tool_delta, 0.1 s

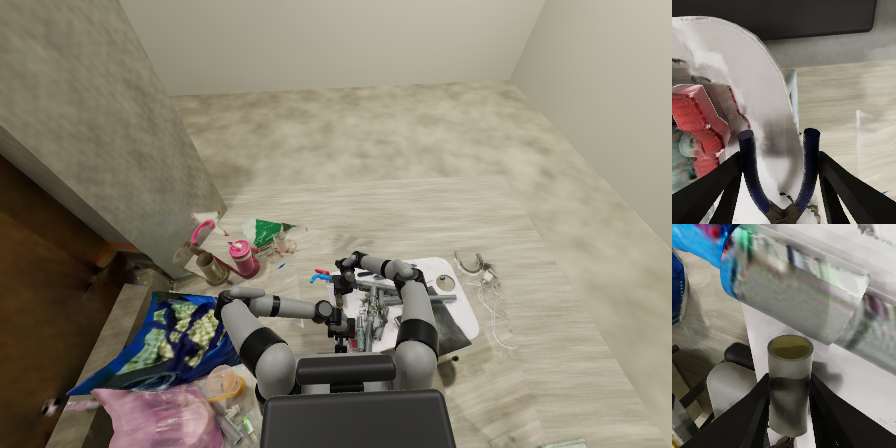R -23 1123 498, -33 93 -15, 92 36 16, 28. L -11 1119 326, -2 100 1, -100 -2 4, 55. Camera 1147, -2 79 62, 100 3 0

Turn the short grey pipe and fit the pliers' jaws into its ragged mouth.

R502505501497500501484 L501498501501501501481
